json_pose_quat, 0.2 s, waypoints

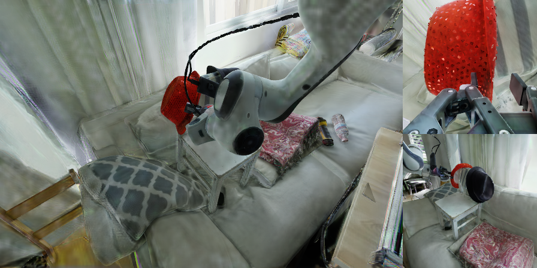R 686 181 472, 84 -40 -36, -54 -66 -53, 45. Camera 269 573 884, 52 -51 -69, -74 -67 -7
{"arm": {"position": [0.686, 0.181, 0.472], "rotation": [0.043, -0.713, 0.412, -0.566], "gripper": 0.045}}

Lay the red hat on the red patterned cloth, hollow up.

{"arm": {"position": [0.693, 0.182, 0.469], "rotation": [0.051, -0.712, 0.407, -0.569], "gripper": 0.046}}
